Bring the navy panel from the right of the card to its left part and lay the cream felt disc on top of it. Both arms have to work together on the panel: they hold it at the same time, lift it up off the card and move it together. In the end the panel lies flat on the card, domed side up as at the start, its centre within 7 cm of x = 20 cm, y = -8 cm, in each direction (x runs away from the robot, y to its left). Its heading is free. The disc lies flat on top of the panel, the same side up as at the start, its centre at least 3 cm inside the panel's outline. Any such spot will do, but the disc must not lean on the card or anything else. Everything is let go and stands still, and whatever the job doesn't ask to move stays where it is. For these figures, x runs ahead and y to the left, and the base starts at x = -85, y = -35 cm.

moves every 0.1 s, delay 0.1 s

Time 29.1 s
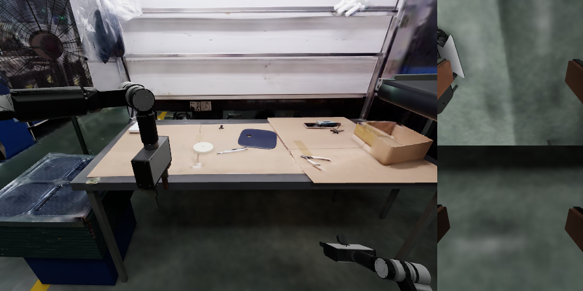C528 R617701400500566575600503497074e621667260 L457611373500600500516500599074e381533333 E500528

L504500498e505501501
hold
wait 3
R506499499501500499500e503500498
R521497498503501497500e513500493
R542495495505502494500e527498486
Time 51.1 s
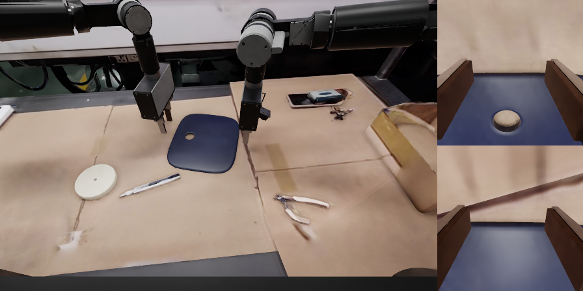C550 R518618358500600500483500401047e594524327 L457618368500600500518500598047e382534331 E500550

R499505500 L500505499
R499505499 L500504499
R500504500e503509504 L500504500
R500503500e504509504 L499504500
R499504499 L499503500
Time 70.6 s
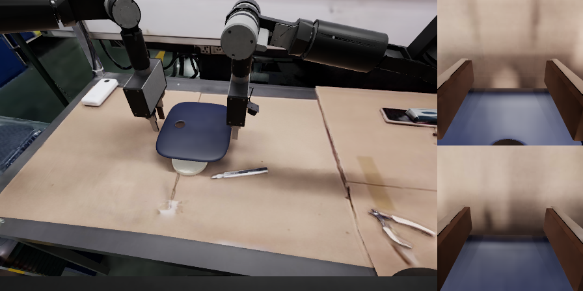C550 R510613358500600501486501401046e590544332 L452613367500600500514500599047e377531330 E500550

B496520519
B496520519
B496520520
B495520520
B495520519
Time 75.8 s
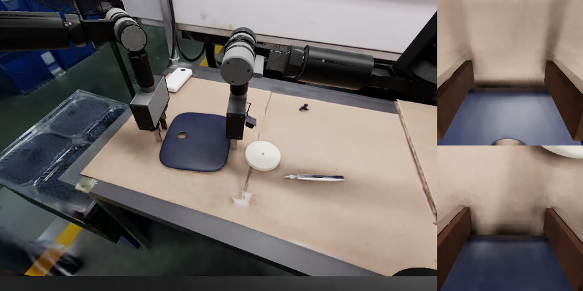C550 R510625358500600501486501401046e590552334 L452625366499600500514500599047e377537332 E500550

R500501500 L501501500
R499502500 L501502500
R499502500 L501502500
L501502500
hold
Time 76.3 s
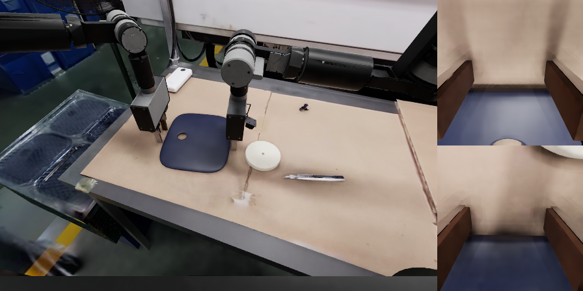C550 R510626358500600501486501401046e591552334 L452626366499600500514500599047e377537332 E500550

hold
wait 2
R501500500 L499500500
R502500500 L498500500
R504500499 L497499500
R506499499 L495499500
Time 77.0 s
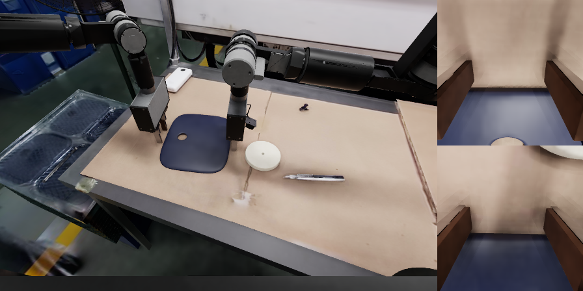C550 R511626357500600501487501401046e591552334 L452626366500600500514500599047e376537331 E500550

R505495500 L495495501
R504492500 L496492501
R502489501500501500528 L499489500500501500528
R500486501500501500528 L500487500500501500528
R500486501500500500508 L500486500500500500509
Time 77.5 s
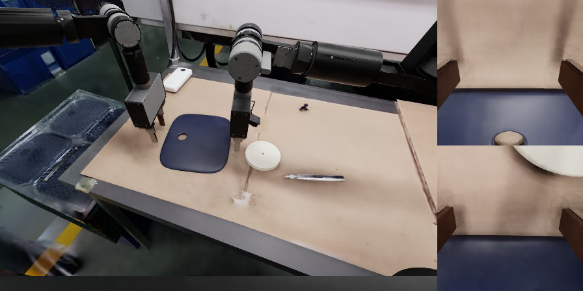C550 R513621357500600500486500401074e593549334 L450621366500600500514500599074e375535331 E500550

R500486500 L500486500
R500492500 L501493501
R500492501 L501493500
R500487501 L500488499
R500492500 L500492500
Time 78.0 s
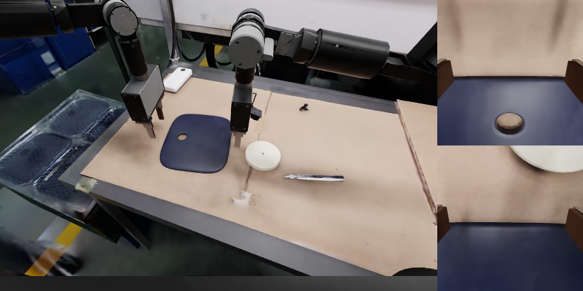C550 R513615357500600500486500401074e593547333 L450615366500600500514500599074e375532330 E500550

L500498501
hold
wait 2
R503500501e504501501
R512500501500499503500e521502503
R524501500501499506500e543504505
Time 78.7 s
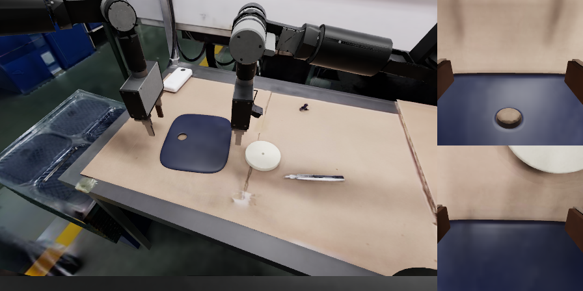C550 R516615357496600501487500401074e603547333 L450615367500600500514500599074e375532330 E500550

R535501497501499508500e559506504
R542501491501498510500e569507500
R545502485501498510500e573508494
R544502481501499509500e569508489
R539502479501499507500e560508486
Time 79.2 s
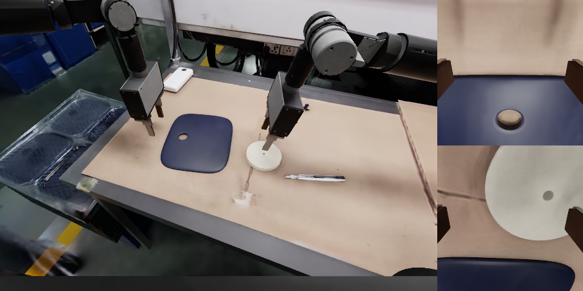C550 R538616349478598502491500400074e632550332 L450615367500600500514500599074e375532330 E500550

R531502481500499505500e546506486
R518501487500499504500e528503490
R507500496e511502496
hold
hold
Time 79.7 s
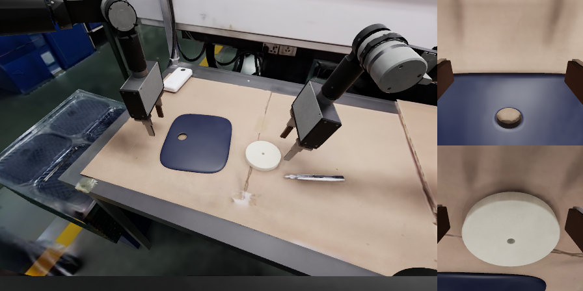C550 R544616345474596502492500400074e646552328 L450615367500600500514500599074e379532330 E500550

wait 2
L515500498500499498500e509501502
L554501494501499494500e533503505
L596503485501498490500e560507505
L621504471499498488500e576511502
L624504458497498487500e579514496
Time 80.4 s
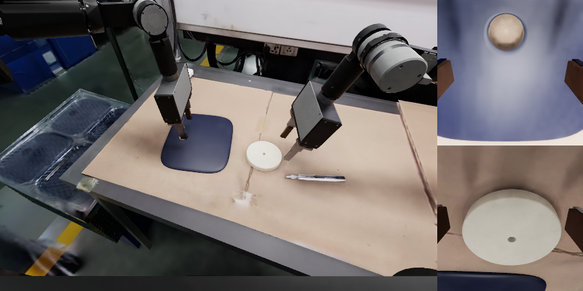C550 R544616345474596502492500400074e646552328 L495615358517599500510498599074e397534331 E500550

L605503455497498488500e566513492
L565502467498499493500e542509492
L524502486e517504496
L503501498
hold
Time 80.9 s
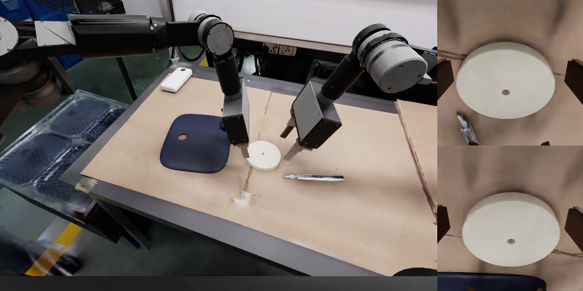C550 R544616345474596502492500400074e646552328 L518616347526597498509500600074e417538329 E500550

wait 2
R500503499 L500502499
R500504499 L500504499
R500504499 L499504500
R499504499 L499504500
R499504499 L500504499
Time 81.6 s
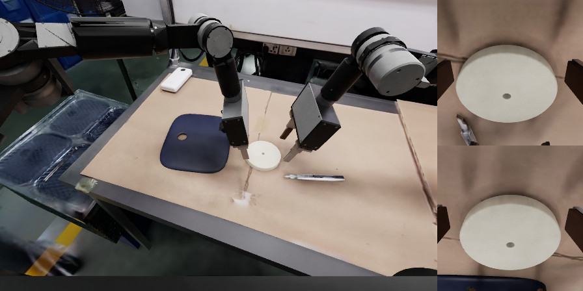C550 R544618345474596502492500400074e646552328 L518618347526597498509500600074e416539329 E500550

R500504499e499494500 L500503499
R500503499e499492500 L499502500
R500501500 L499502500
R499502500500501499500 L500503500
R499502500 L500503500
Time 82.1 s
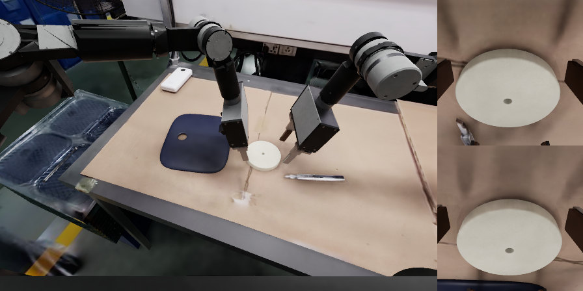C550 R544619344474597502491500400074e646551328 L518619347526597498509500600074e416539329 E500550

R499502499 L499502499
R499502499 L499502499
R499503499 L500502500
R500503499 L500503500
R500502499e500493499 L499503500
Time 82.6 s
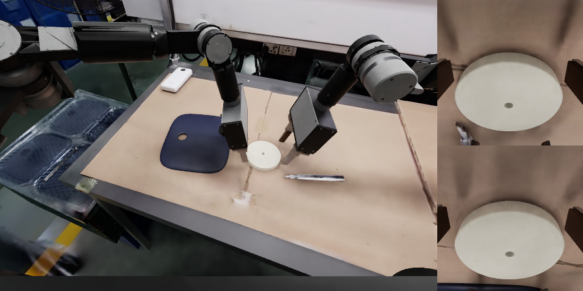C550 R544620344474597502491500400074e646551328 L517620346526597498509500600074e416540329 E500550

R499502500e500492499 L499502500
R500502500 L500502500499500500500
R500502499 L500502499
hold
hold
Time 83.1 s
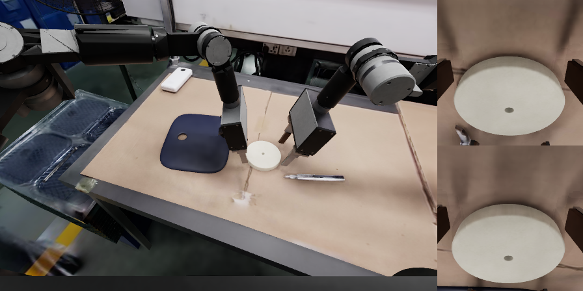C550 R544621344475597502491500400074e646550328 L517621346526597497509500600074e416541330 E500550

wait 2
R499501500 L500501500
R499501499
R500502499 L500502500
R500503500 L500504500
R500504500 L500504500
R500503500 L500503500
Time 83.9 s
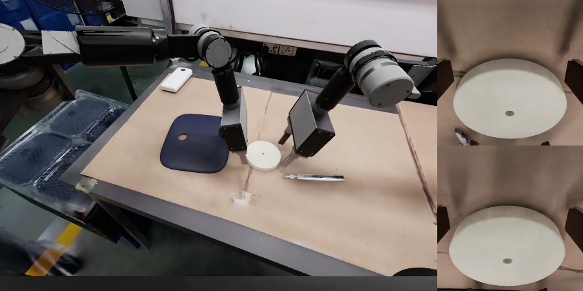C550 R544623344475597502491500400074e646550328 L517622346526597497509500600074e416541330 E500550

R500502500e500493499 L500502500
R500503500e500492499 L500502500
R500502500 L500503500
R500502500 L500503500
R500502500 L500503500
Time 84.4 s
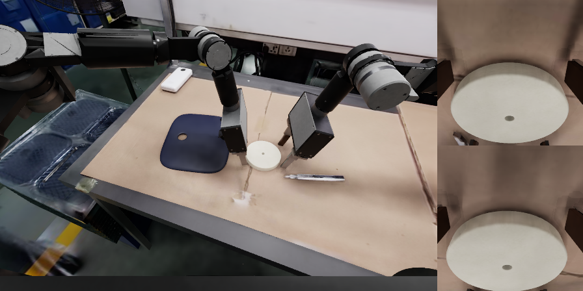C550 R544624344475597502491500400074e646549328 L517624346526597497509500600074e416542330 E500550

R500503500 L500503500
R500503500 L499502500
hold
R499501500e499493499 L500502500
R499502500e499493499 L500503500
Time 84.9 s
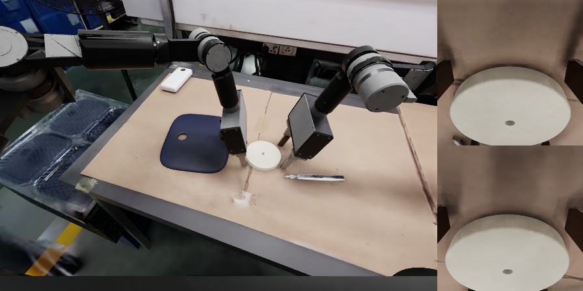C550 R544625344474597502491500400074e646549328 L517624346526597497509500600074e416542330 E500550

R501502500 L500503500
hold
R499501500500500500491 L500500500500500500491
R499501500500500500491 L500500500500500500491
R500501500500500500485 L500501500500500500485
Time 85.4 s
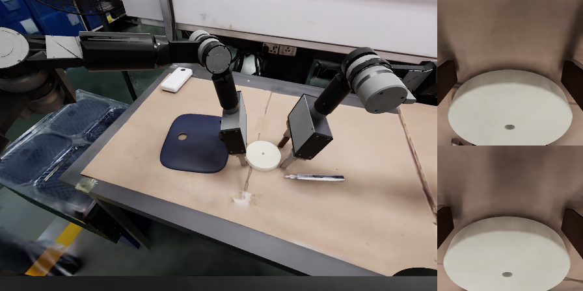C550 R544625344475597502491500400063e645548327 L517625346526597497509500600063e416543330 E500550

R500501500500500500487 L500501500500500500487
R500501500500500500494 L500500500500500500494
hold
Re499495499
Re499495499
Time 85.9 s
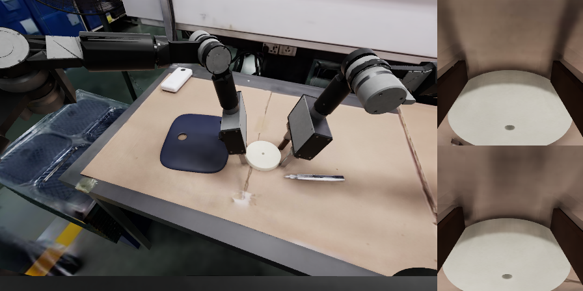C550 R544626344475597502491500400055e645547327 L517625346526597497509500600055e416543330 E500550

hold
R499500500500500500488 L500500500500500500488
R499500500500500500488 L500500500500500500488
R500500500500500500494 L500500500500500500493
R500500500500500500495 L501500500500500500494
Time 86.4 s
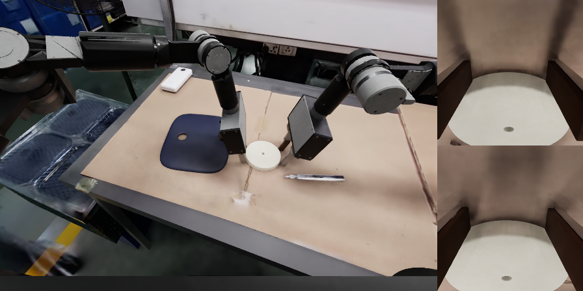C550 R544626344475597502491500400048e645547327 L517625346526597497508500600049e416543330 E500550

R499500500500500500495 L501500500500500500494
L501500499500500500504
R500499500500500501506
R500499500
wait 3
R499499500 L500498500
R499497500 L500497500
R499494501 L501494500
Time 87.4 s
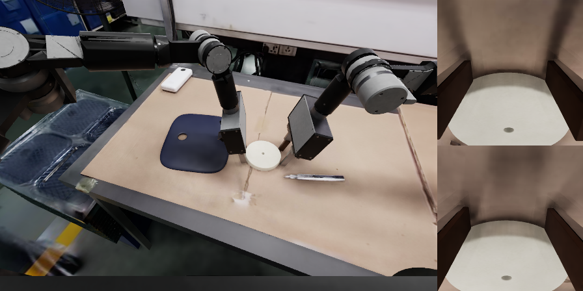C550 R544625344475597502491500400048e646545327 L517625346525597497508500600048e416542330 E500550

R500491501 L501491500
R500489500 L501489500
R499487500e498485497 L501487500
R499488501e498485497 L501488500
R500490501 L501490500
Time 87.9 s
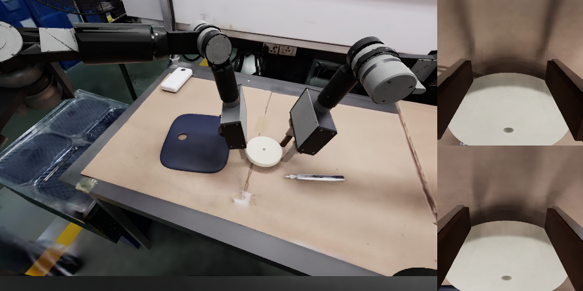C550 R544619344475597502491500400047e645542326 L517619347525597497508500600048e416540329 E500550

R499495500 L501495499
hold
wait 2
R494499502 L496499502
R489499504 L490499504
R487500504 L488500504
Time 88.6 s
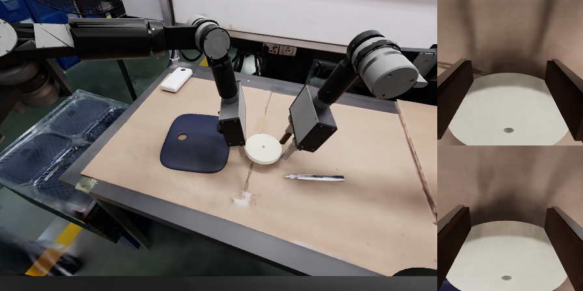C550 R542618345475597502491500400047e643541327 L514618347525597497508501600047e414539330 E500550

R487500504 L489500504
R487500504 L489499504
R487500504 L489500504
R487500504 L489500504
R487500504 L489499504
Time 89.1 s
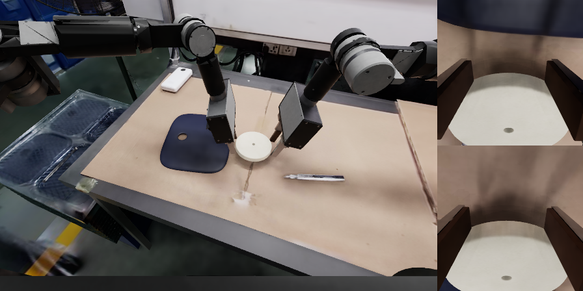C550 R535618347475597502491500400047e636541329 L507618350525597498508500600047e407538331 E500550

R487500504 L489500504
R487500504 L489500504
R487500504 L489499504
R487500504 L488500503
R487500504 L488500503
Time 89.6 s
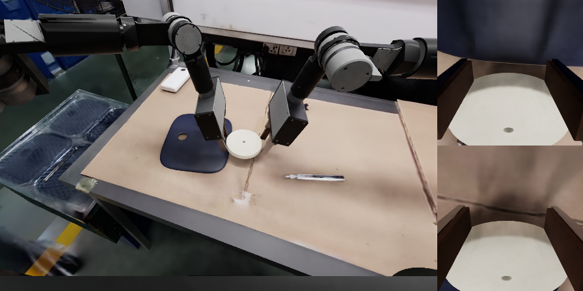C550 R529618349475597502491500400047e630542331 L501618352525597498508500600047e401538332 E500550

R487499504 L489500504
R487499504 L489500504
R487500504 L489500504
R487500505 L489499504
R487500505 L489499504
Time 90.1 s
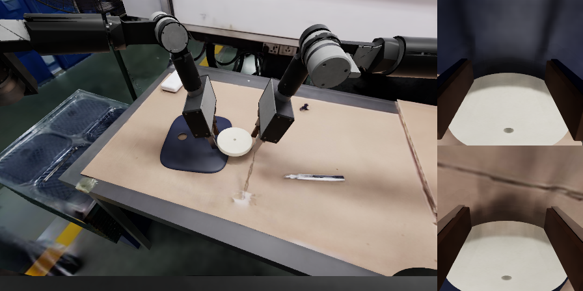C550 R521618352475597502491500400047e623543333 L494618355525597498508500600047e394539333 E500550

R487500504 L489500504
R487500504 L489500503
R487500504 L489500503
R487500504 L488500504
R487500504 L488500504
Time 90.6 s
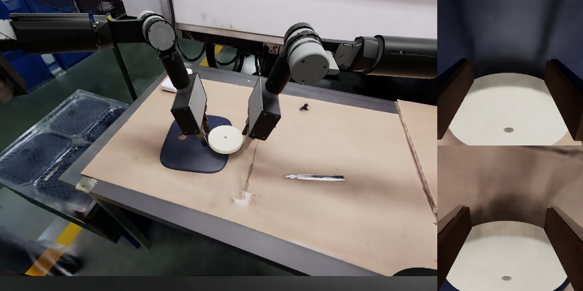C550 R515618354475597502491500400047e616543334 L487618357525597498508500600047e389539333 E500550

R487499504 L489500504
R492499502 L494500502
R493500502 L495500501
R490500503 L492500502
R492500503 L494499502
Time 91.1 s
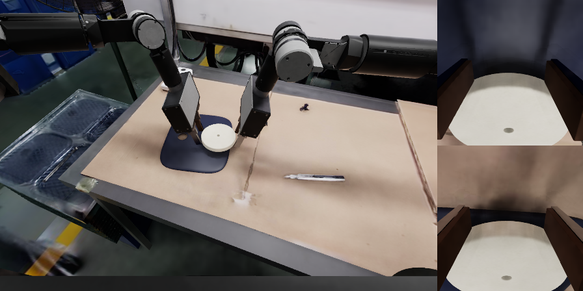C550 R510618356475597502491500400047e611544334 L483618358525597498508500600047e385539333 E500550

R493500503 L494499502
R491500503 L493500502
R492500502 L494500502
R495500501 L497500501
R495500502 L497501501
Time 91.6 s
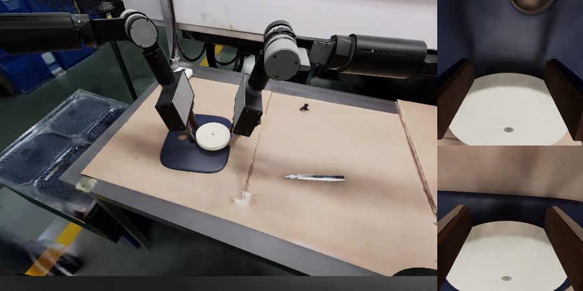C550 R507619357475597502491500400047e607545334 L480618359525597498508500600047e381540333 E500550

R494500502 L496501501
R494501502 L496501501
R494501502 L496501501
R495500501 L497501501
R496501501 L498501500
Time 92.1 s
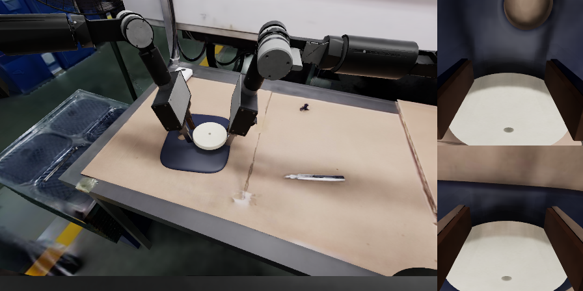C550 R505619358475597502491500400047e605545334 L477619360525597498508500600047e379540333 E500550

R497502501 L498502500
R497502501 L499502501
R497501501 L499502500
R497501501 L499501500
R497501501 L499501500
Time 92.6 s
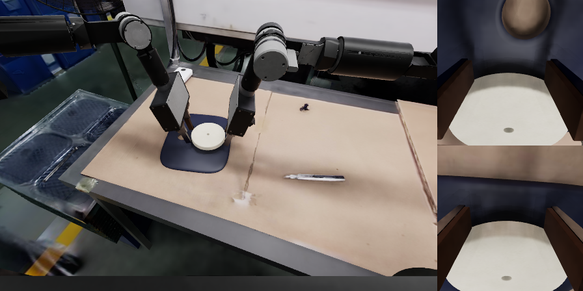C550 R503620358475597502491500400047e603546334 L476620361525597498508500600047e378541333 E500550

R497501501 L499501500
R497501501 L499501500
R497501501 L499501500
R498502500 L500502500
R499502500 L501502500
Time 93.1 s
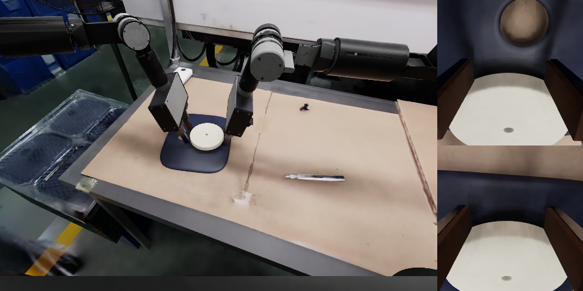C550 R503621358475597502491500400047e602546334 L475621361525597498508500600047e378541333 E500550

R499502500 L501502499
R499502500 L501502499
R499502501 L501502500
R499502501 L501502500
hold
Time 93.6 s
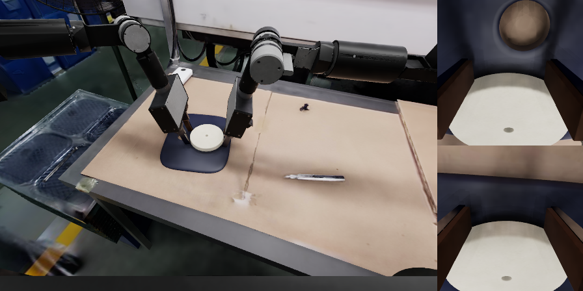C550 R503622358475597502491500400047e602547334 L475622361525597498508500600047e378542333 E500550

hold
hold
hold
R501499500500500500514 L500500499500501500514
R502499500500500500512 L498500499500501500512
R503499500500500500519 L496499500500500500519
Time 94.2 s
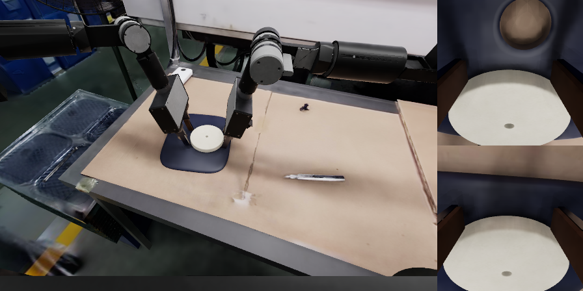C550 R503622358474597502491500400065e603547334 L475622361525597497509501600064e377542333 E500550

R505498500500500500516 L495498501500500500515
R505494500 L495494501500500500505
R505490500 L495491501
R505488500 L495489501
R505487501 L496487500
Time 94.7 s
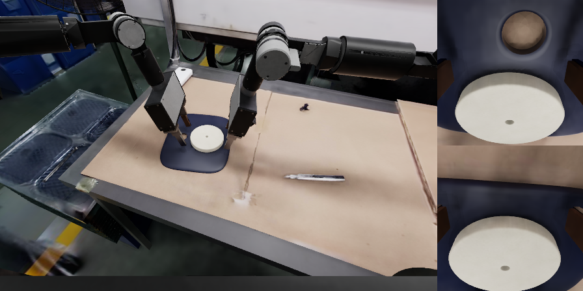C550 R505618358474597502491500400074e605545334 L472618361526597497508501600074e375540332 E500550

R504489501 L497489500
R503489500 L496489501
R504488500 L495487501
R504489501 L496489501
R503489501 L497490501
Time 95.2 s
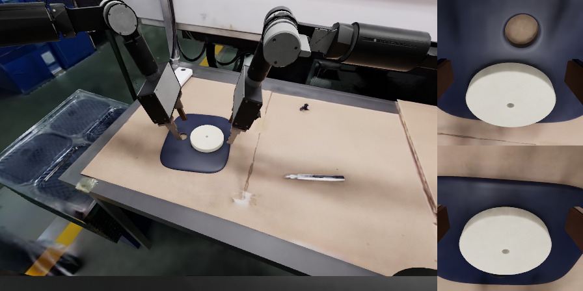C550 R507612358474597502491500400074e607541333 L470611361526597497508501600074e373537331 E500550

R504488500 L496488501
R504489500 L496489501
R504489501 L496489500
R504487501 L496488500
R503489500 L497489501
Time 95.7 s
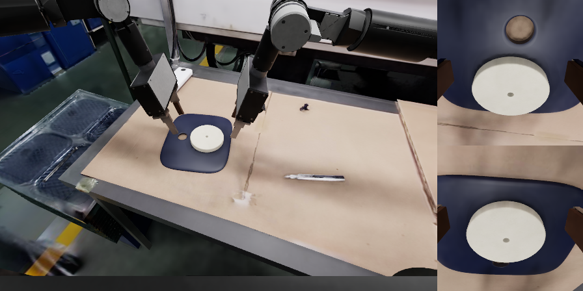C550 R509605357474597502491500400074e609538333 L468605361526597497508501600074e372534330 E500550

R501495500 L498495501
hold
hold
hold
hold
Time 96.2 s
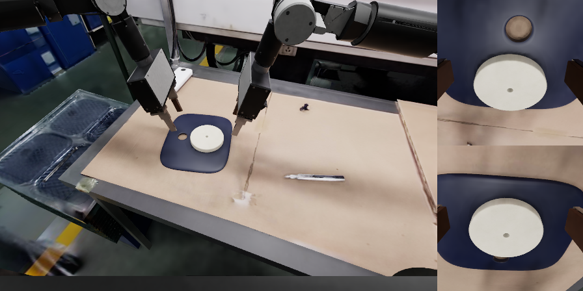C550 R509605357474597502491500400074e609537332 L468604361526597497508501600074e372533330 E500550

hold
hold
hold
hold
hold
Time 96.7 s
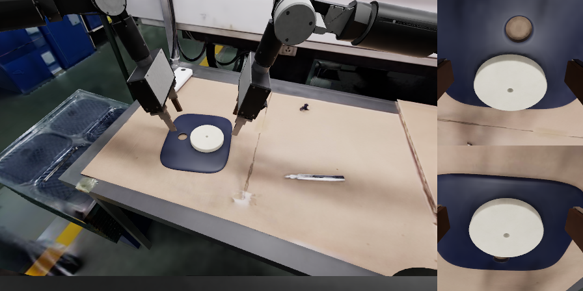C550 R509605357474597502491500400074e609537332 L468604361526597497509501600074e372533330 E500550

hold
hold
hold
hold
hold
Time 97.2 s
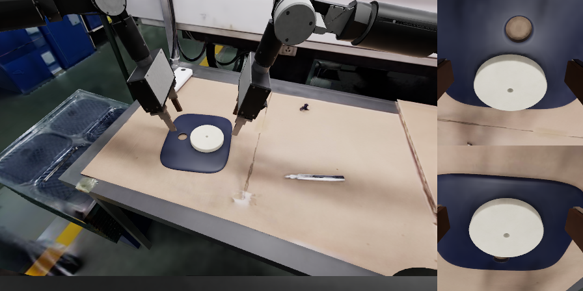C550 R509605357474597502491500400074e609537332 L468604361526597497509501600074e372533330 E500550

done
